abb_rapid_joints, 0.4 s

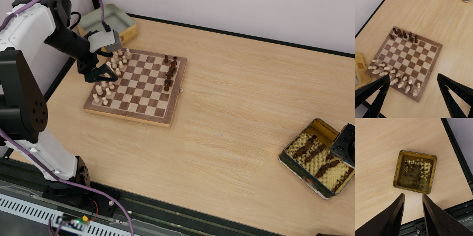R joints 11 57 58 -68 10 32, 217 -293 185, 42 -10 -90, -37 -92 -8, 32. L joints 20 92 77 -66 34 78, 324 323 172, 33 -48 -82, -86 -51 -5, 86. Camera -119 6 725, 51 14 -85, 27 -96 0
T_ROB_R: MoveAbsJ [11.0,56.7,58.1,-67.7,9.9,31.9], vmax, fine, tool0;
T_ROB_R: g_MoveTo 31.9;
T_ROB_L: MoveAbsJ [20.2,91.9,76.8,-66.2,34.3,77.5], vmax, fine, tool0;
T_ROB_L: g_MoveTo 86.2;

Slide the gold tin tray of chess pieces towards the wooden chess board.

T_ROB_R: MoveAbsJ [-12.1,79.3,60.3,-67.4,5.0,20.4], vmax, fine, tool0;
T_ROB_R: g_MoveTo 31.7;
T_ROB_L: MoveAbsJ [23.4,118.8,107.0,-76.4,15.2,106.5], vmax, fine, tool0;
